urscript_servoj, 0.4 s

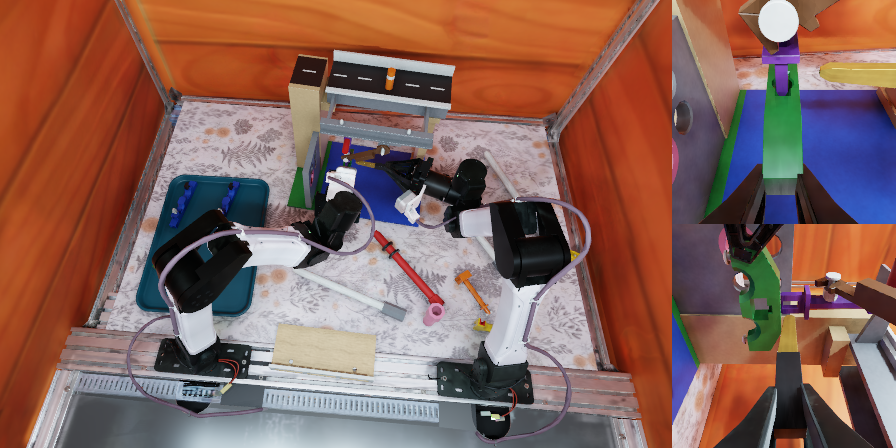R joints 13 119 55 65 -59 -91, 439 -73 159, 35 94 1, -4 1 100, 14. L joints -48 104 52 27 -39 -17, 398 31 129, 94 -10 -34, -10 -99 1, 18. Camera -135 19 940, 47 2 -88, 8 -100 2
servoj([0.2194, 2.0687, 0.9589, 1.1355, -1.0244, -1.5924]) # right
rq_move(216) # right
servoj([-0.8345, 1.8154, 0.9036, 0.4695, -0.6832, -0.2945]) # left
rq_move(206) # left

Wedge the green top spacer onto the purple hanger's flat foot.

rq_move(255) # right
servoj([-0.8348, 1.8020, 0.9095, 0.4539, -0.6840, -0.2938]) # left
rq_move(255) # left
